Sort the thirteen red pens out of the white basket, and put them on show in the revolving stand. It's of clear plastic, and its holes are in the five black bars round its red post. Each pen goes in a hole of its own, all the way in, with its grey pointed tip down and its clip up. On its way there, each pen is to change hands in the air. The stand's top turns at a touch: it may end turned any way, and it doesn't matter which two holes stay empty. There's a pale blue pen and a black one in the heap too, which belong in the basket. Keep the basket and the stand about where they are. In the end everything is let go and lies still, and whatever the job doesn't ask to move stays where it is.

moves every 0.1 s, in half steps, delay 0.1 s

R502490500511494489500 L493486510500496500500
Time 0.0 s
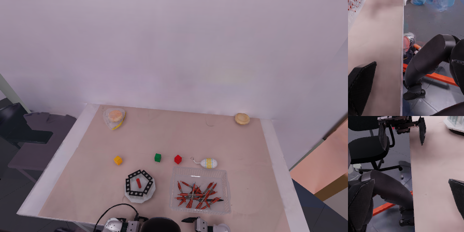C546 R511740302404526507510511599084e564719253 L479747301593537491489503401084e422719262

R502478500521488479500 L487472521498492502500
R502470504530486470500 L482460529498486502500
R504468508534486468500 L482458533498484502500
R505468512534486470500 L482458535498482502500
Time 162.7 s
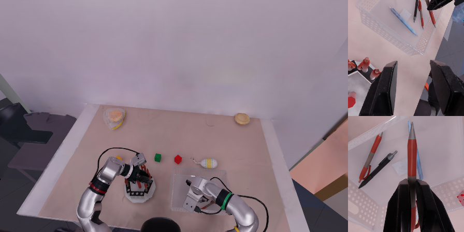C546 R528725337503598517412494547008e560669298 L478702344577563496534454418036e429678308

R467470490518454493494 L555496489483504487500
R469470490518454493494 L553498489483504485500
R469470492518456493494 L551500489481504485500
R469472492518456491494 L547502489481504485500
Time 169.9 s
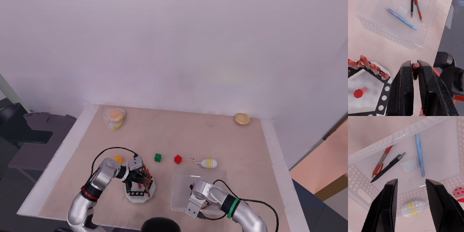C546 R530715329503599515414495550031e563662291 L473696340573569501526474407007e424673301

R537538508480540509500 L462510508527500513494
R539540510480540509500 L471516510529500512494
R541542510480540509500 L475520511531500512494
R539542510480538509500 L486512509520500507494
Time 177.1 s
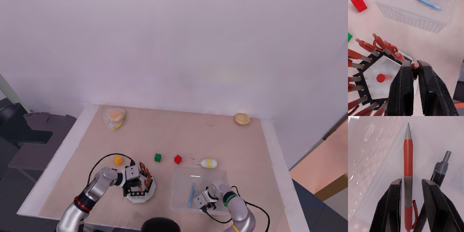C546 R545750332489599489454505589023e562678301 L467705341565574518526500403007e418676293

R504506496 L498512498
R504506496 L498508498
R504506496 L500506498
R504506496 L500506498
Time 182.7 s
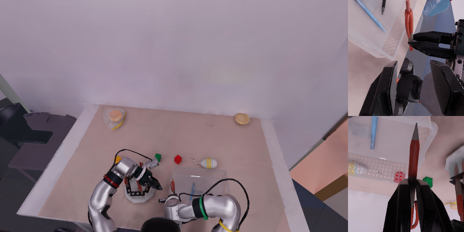C546 R503716330505583555401513490008e542656302 L490704336578555470525430433036e438676313

R486486499506492502493
R490490501506496502493
R492490502506496502493
R492490504506496502493
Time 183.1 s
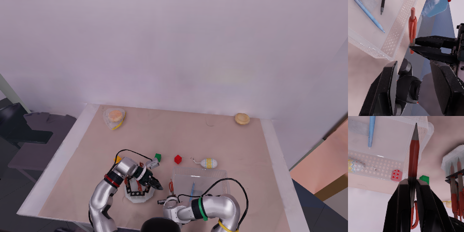C546 R502715330504583556402514487008e542655302 L490704336578555470525428435036e438676313

R492490504
R494494502
R496496500
hold
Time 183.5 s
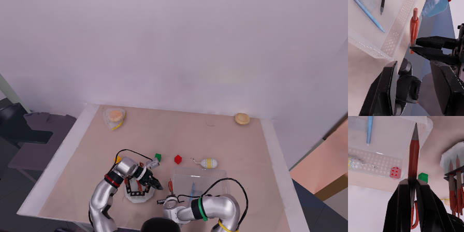C546 R501714330503582558402514486008e542655302 L490704336578555470525428435036e439676314

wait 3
L529498508498502498494
L557498519496502498494
L555500521
L529504522500494502495
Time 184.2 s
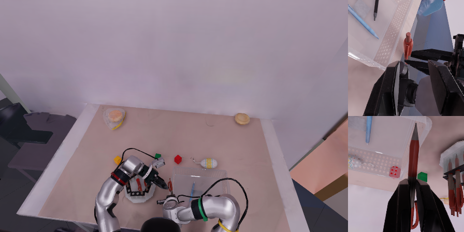C546 R501714330503581558402513486008e542655302 L497703337578552466521426436031e444676316

L515504517502494502495
L509504512502498502491
L502504508502498502493
L498504506
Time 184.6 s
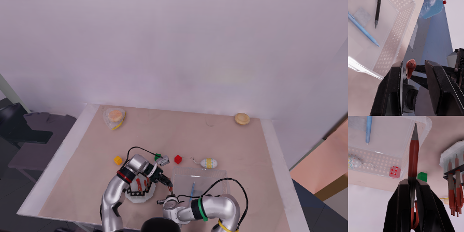C546 R501714330503581558402513486008e542655302 L501703339579552467522426437022e449676317

L496504504
L496504504
L496504502
L498502502502500502480
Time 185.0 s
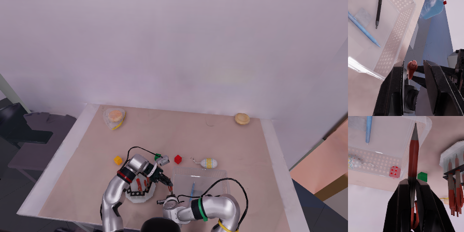C546 R501714330503581558402513486008e542655302 L501703339579552467523426437021e449676317

L498502500502500502480
L498500500500500500493
L500500500500500500494
L498500502500498500494
L500500500500500500494
R500500500498500500519
R500500500498502500519
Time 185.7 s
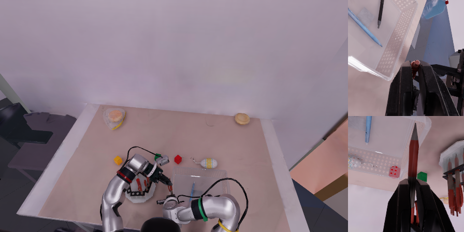C546 R501714330502581558402513486010e542655302 L501704340578553468524427436007e449676317

R500500500500502500514
hold
hold
hold
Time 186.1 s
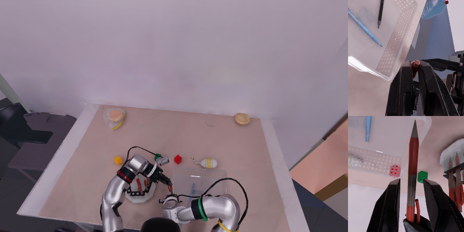C546 R501713331503581559402513487026e542654301 L501704340578553468524427436007e449676317

hold
R501476482
R500452464
R513442453498498500506 L472496498512500503494
R531448450496498498506 L444492497524500507494
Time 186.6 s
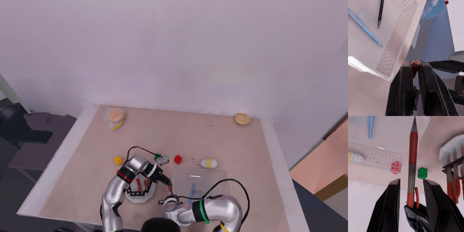C546 R501708327503580560402513487027e543652299 L500704340578554469524428435007e448676317

R534462460 L446492493526502507494
R516484473 L449490487526506507494
R505498488e501486480 L441486487528506506494e444480463
R502502496e495486484 L443486491524506505494e452480463
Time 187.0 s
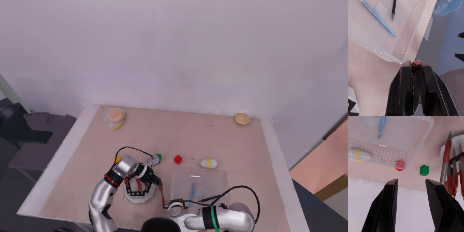C546 R505701322503580560402514486031e549649292 L488702340575563479529441425007e437674312

R504506500 L443488489524506507494
R504510500494504500500 L439488489526506507494
R502506500 L440486493526504507494
R502504502 L442488495529506508494
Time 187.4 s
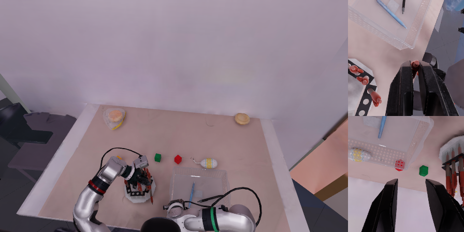C546 R505701321503581559402514485031e548648290 L476699338573567489529455416007e428670304

L444490497529506508494
Re497492488 L446492499527504509494
Re497490488 L458496500527506509494
L464500504524506507494
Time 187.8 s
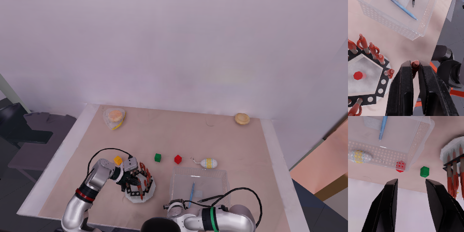C546 R506701321503581559402514486031e548647290 L466696338570572500529471409007e422670297

L470502506522504507494
L478502505518504505494
L488506509516502505494
L495512512516502503494
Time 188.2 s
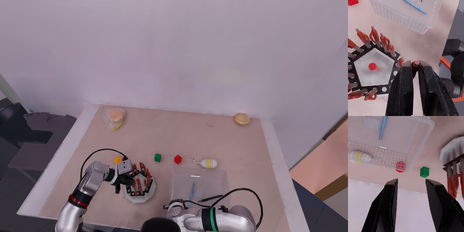C546 R506701321503581558402513486031e548647289 L461696339567573508528484405007e420670293

L499514512516502503494
L499512512518504503494
L503510512518504503494
L502506508512502501494
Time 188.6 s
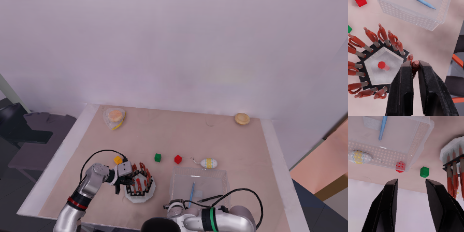C546 R506701321503581558402513486031e548647289 L460699341565575514527495404007e419671291

L504502504
hold
hold
hold
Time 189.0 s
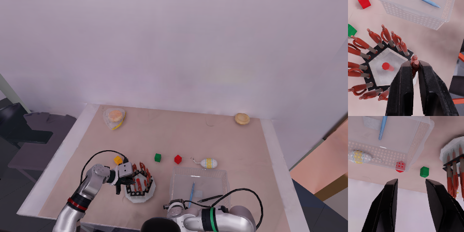C546 R506701321503581558402513486031e548647289 L460700341564575517527499404007e418671291

hold
hold
hold
hold
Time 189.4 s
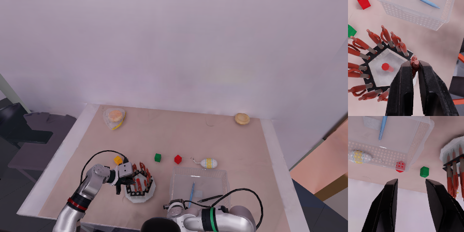C546 R506701321503581558402513486031e548647289 L461700341565574517527498404007e418671291

hold
L506508502
L512516501
L512516499
L508518498
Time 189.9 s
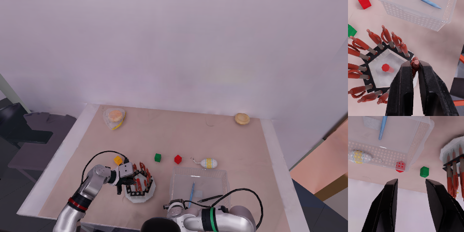C546 R506701321503581558402513486031e548647289 L461701342565574517527499404007e418672291

L504518498
L502518498
L500518498
L498518498
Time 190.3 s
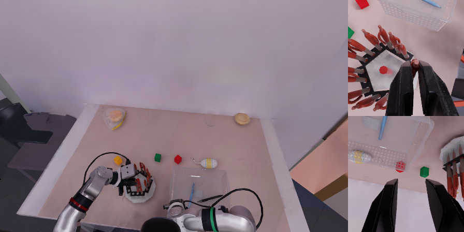C546 R506701321503581558402513486031e548647289 L462704342565574517527499404007e418672291

L498516498
L498514498
L496516500
L494516498
